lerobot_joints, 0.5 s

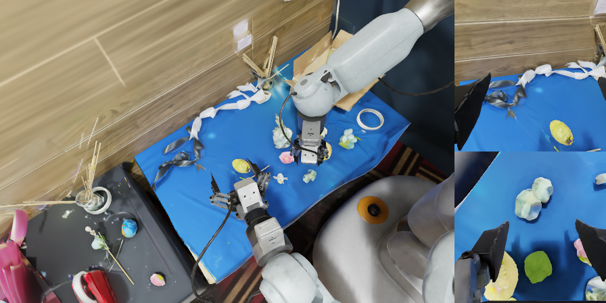R joints -140 -88 88 85 42 -25 -59, 341 90 63, -24 3 -97, 73 66 -16, 61. L joints 102 -56 -72 -134 -47 27 17, 421 341 277, 93 -24 -27, -25 -97 -1, 92. Camera 192 471 897, 38 -22 -90, -61 -79 -6
{"right_j1.pos": -139.6, "right_j2.pos": -88.4, "right_j3.pos": 88.0, "right_j4.pos": 85.3, "right_j5.pos": 42.2, "right_j6.pos": -24.6, "right_j7.pos": -58.7, "right_grip.pos": 66, "left_j1.pos": 101.9, "left_j2.pos": -55.8, "left_j3.pos": -71.7, "left_j4.pos": -133.6, "left_j5.pos": -47.4, "left_j6.pos": 27.4, "left_j7.pos": 16.6, "left_grip.pos": 100}

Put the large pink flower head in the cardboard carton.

{"right_j1.pos": -138.3, "right_j2.pos": -85.7, "right_j3.pos": 90.5, "right_j4.pos": 87.9, "right_j5.pos": 28.5, "right_j6.pos": -10.7, "right_j7.pos": -59.9, "right_grip.pos": 71, "left_j1.pos": 101.9, "left_j2.pos": -55.8, "left_j3.pos": -71.7, "left_j4.pos": -133.6, "left_j5.pos": -47.4, "left_j6.pos": 27.4, "left_j7.pos": 16.6, "left_grip.pos": 100}
